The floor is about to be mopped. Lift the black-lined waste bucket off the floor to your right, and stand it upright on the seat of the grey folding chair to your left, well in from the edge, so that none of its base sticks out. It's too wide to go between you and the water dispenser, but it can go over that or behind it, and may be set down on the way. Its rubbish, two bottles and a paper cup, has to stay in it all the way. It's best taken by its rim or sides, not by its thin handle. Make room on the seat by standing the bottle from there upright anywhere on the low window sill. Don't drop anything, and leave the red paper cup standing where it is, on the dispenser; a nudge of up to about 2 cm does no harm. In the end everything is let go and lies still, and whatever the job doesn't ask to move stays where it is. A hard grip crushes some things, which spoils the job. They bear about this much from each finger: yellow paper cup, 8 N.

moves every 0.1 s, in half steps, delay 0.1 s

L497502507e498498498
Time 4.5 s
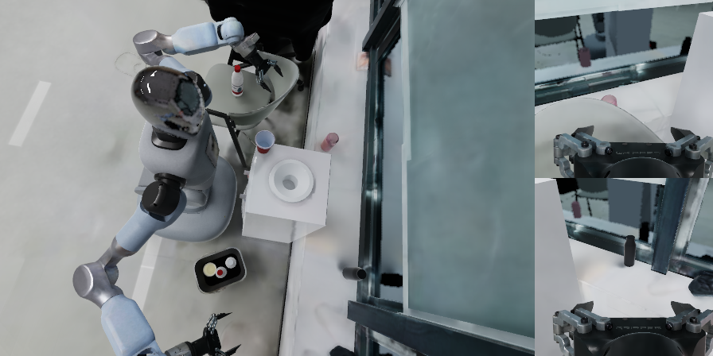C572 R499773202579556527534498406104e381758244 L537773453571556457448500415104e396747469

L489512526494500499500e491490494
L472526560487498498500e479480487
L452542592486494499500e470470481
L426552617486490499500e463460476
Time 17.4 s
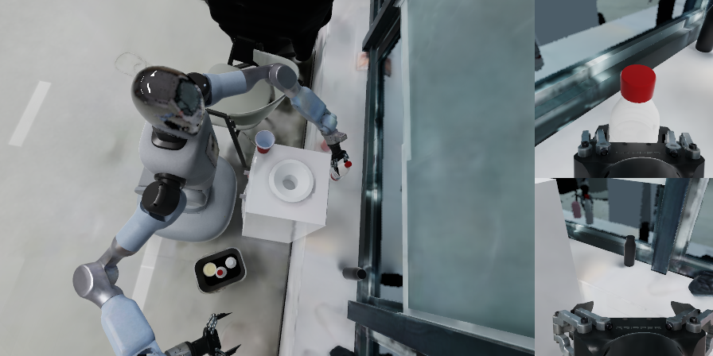C572 R499773202579556527534498406104e381758244 L634841372546565439420500440059e531738441

L500508500e507496484
L500508500e509494482
L500508502
L498508502
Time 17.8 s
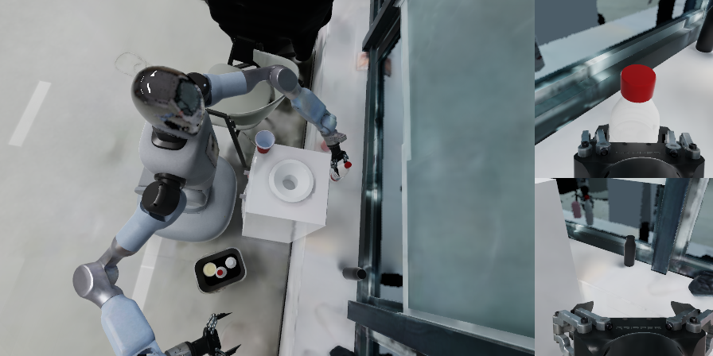C572 R499773202579556527534498406104e381758244 L634842372546564438420500441059e532738439

L499508504
L497506505
L496506503
L496508503
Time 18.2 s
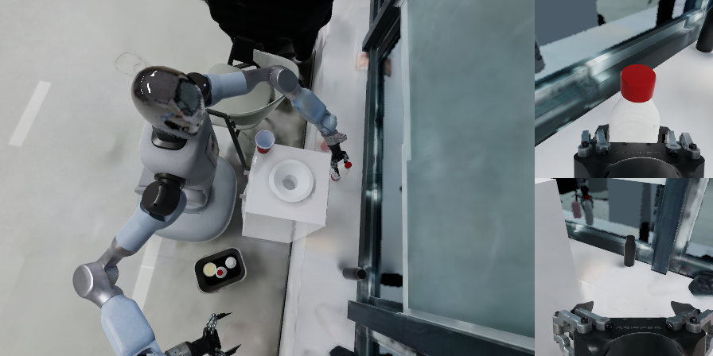C572 R499773202579556527534498406104e381758244 L635842372546564438420500440059e532738439

L496508503
L496506503
L496506503
L496506503
L496506503
L496506503500500502533
L496506503500500502533
L498504502500502500529
L502494498500502498511
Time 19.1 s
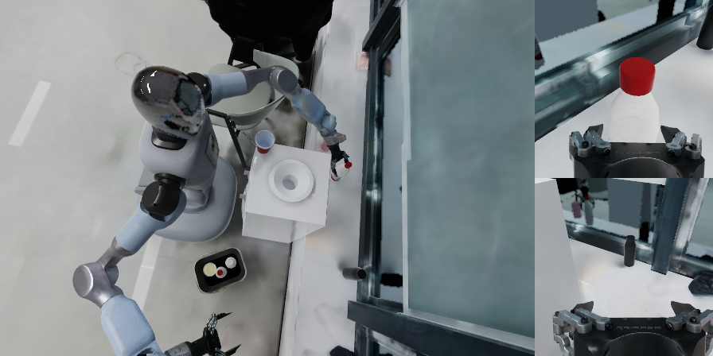C572 R499773202579556527534498406104e381758244 L634843372545565438419500441089e532738439

L504496497
L501496496
L502496498
L502496500
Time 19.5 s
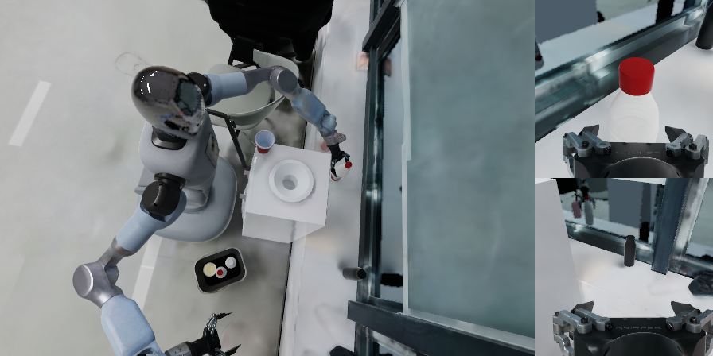C572 R499773202579556527534498406104e381758244 L634843372545564438419500441091e531737440

L490474514
L481454530
L467430551
L453420555
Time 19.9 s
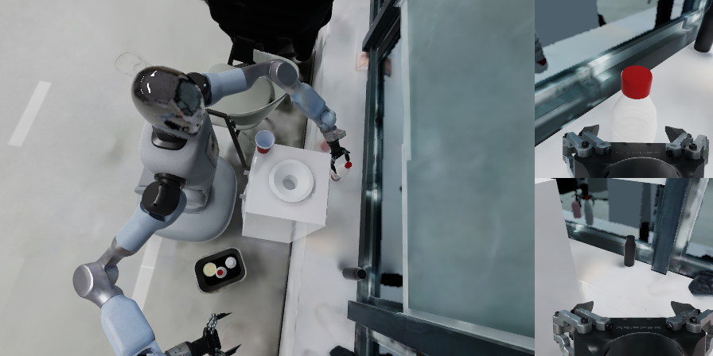C572 R499773202579556527534498406104e381758244 L631835378546564438419501441091e529732446

L469446532
L487480504
L490504492
L496504499
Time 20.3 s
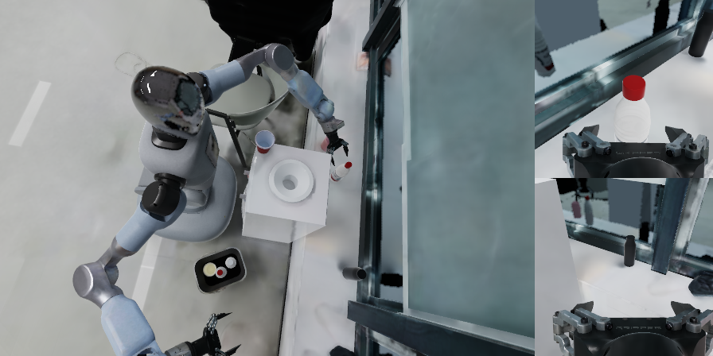C572 R499773202579556527534498406104e381758244 L627828382545564438419500441091e525725453

hold
hold
R499508496e500502500
R499532486502502500500e502508502
R497568474504504501500e503516506
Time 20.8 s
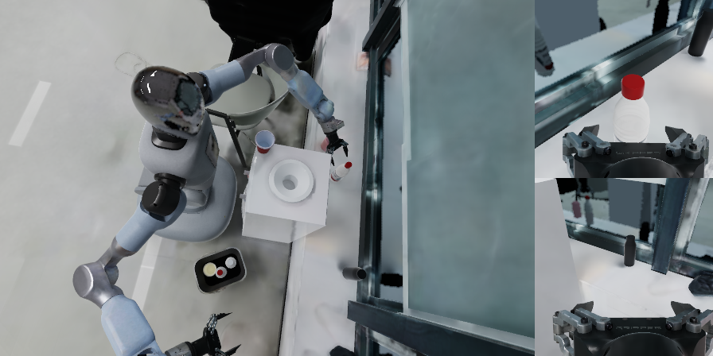C572 R499776201579555527534498406104e381759244 L627828382545564438419500441091e525725453

R492606465506506501500e506522509
R489640463507508503500e506528511
R484670468507510505500e511534514
R478692482507508505500e513538514
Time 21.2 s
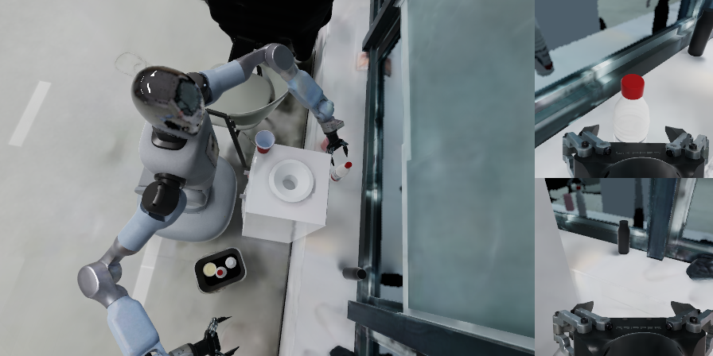C572 R498802194579556525530501405104e383764246 L627829382545564438419500441091e525725453

R471710499509506506500e517540515
R467722518510504508500e521542514
R462722539508502509500e523542516
R456716559506500509500e523542516
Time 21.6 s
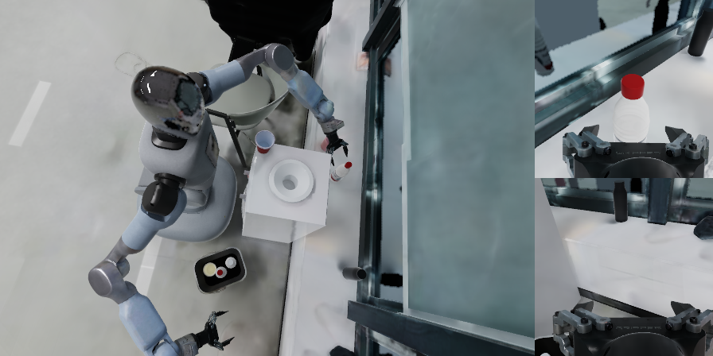C572 R492845197577558526528506404104e387772249 L627829382545564438419500441091e525725453

R450700574504498511500e523540516
R450680582504494509500e525536514
R452654584503492508500e526534511
R453628578501492508500e522528510
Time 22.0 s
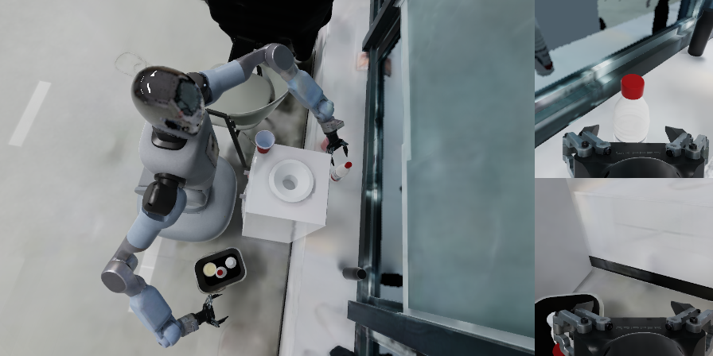C572 R483881213573561530532509406104e391779252 L627829382545564438419500441091e525725453

R462600568501492506500e518522509
R471570552501494504500e516516507
R483542530e509510504
R492518512e502504502
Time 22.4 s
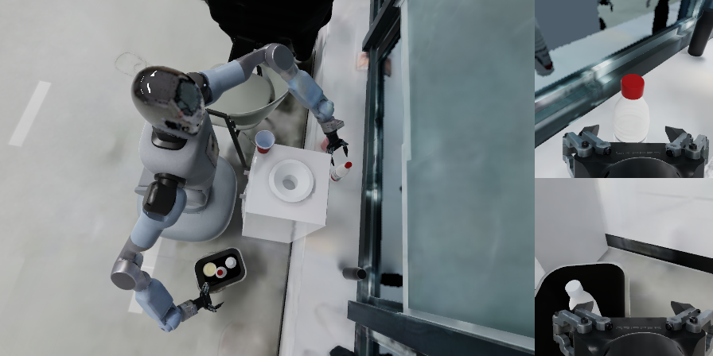C572 R476897224570563534535511407104e394782253 L627829382545564438419500441091e525725453

hold
hold
hold
hold
R514524508500500500460
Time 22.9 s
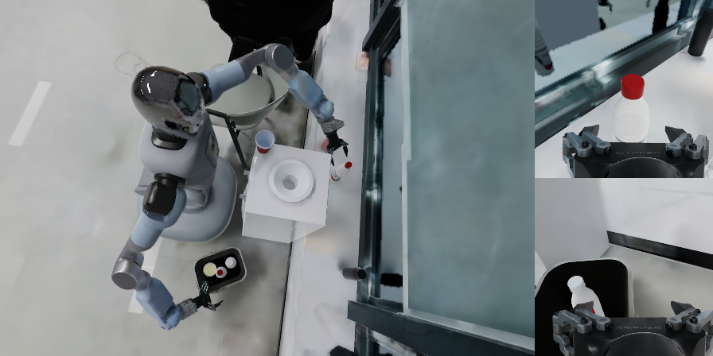C572 R476897225570563534535511407104e397784253 L627829382545564438419500441091e525725453

R527550513500500500460
R532560519500500500460
R518542509500500502467
R512534508500502502479
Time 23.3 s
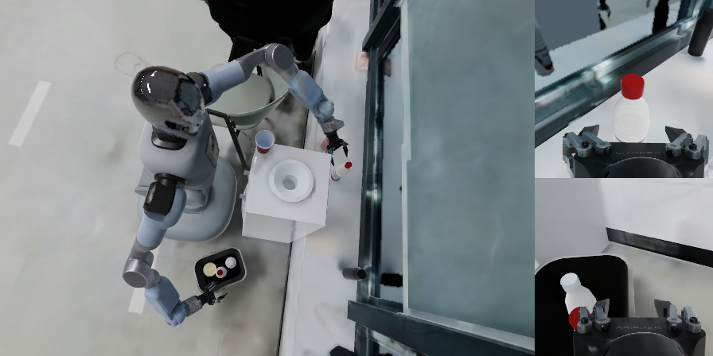C572 R482906227570563534536510407053e404789255 L627829382545564438419500441091e525725453

R512532508500500500489
R514532512
R511526506
R507520505
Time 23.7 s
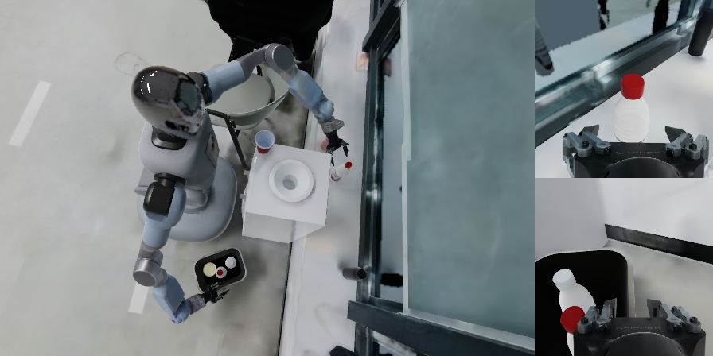C572 R485912229570563533535510407042e412793255 L627829382545564438419500441091e525725453

R503518508
R503514506
R503512506
R503512506
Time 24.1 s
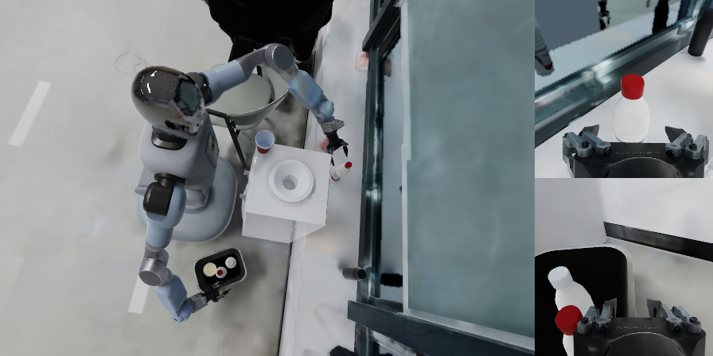C572 R486914229570563533535510407042e416795256 L627829382545564438419500441091e525725453

R503512506
R503512506
R501508504500500502460
R499504504500500502460
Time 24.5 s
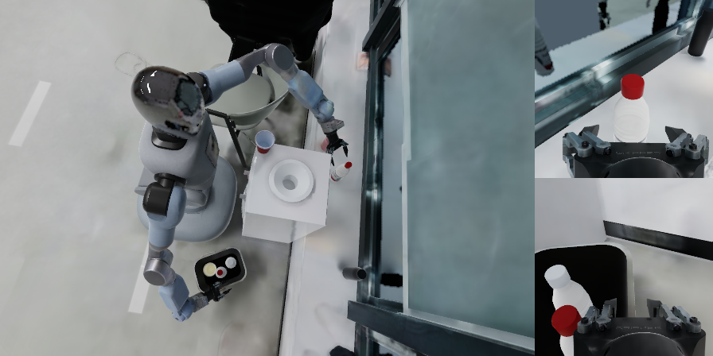C572 R487916230570563533535510407030e419795256 L627829382545564438419500441091e525725453

R496502503500500502470
R494502503500500500490
R496502501500500500492
R496502501500500502492
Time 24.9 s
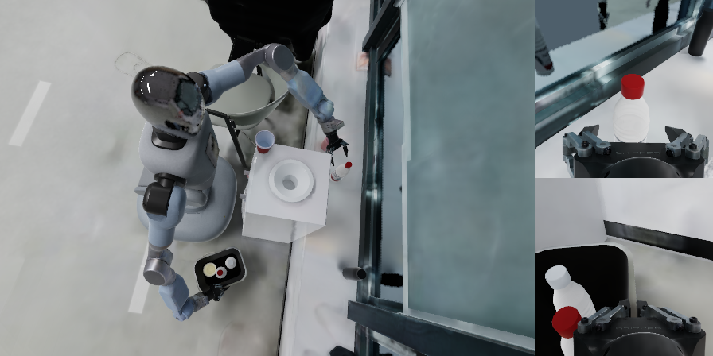C572 R487916230570563533535510407008e418796256 L627829382545564438419500441091e525725453

R496502501500500502492
R496502501
hold
hold
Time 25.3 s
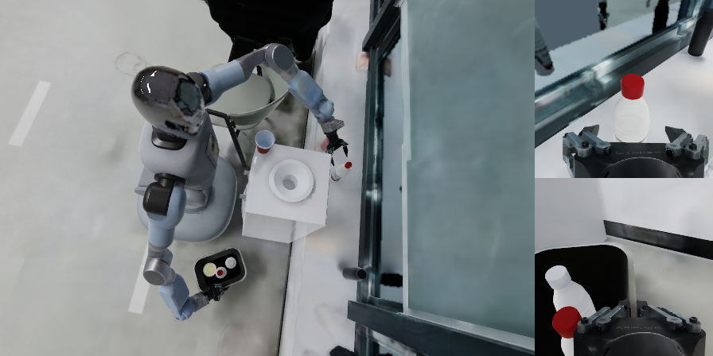C572 R487916230570563533535510407008e417795256 L627829382545564438419500441091e525724454

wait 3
R498482500 L498488502
R500464498 L495476507500500502500
R511432494502494498492 L493448516503504504500
R534406484501492494492 L491432520505506505500
